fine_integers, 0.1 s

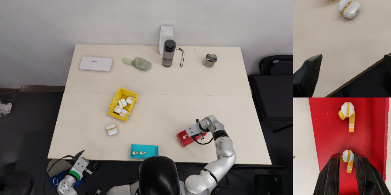R 272 -235 15, -10 29 -95, 95 31 -1, 18. L 175 315 73, 75 -40 -53, -58 -78 -22, 82. Camera 49 33 998, 43 -2 -90, -6 -100 -1
27205,-23511,1532,-16840,-23266,-2606,1776,17525,31464,7339,24649,-9890,14602,8180

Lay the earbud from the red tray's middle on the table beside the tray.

26995,-23579,1517,-16867,-23244,-2481,746,17525,31462,7341,24649,-9897,14600,8180
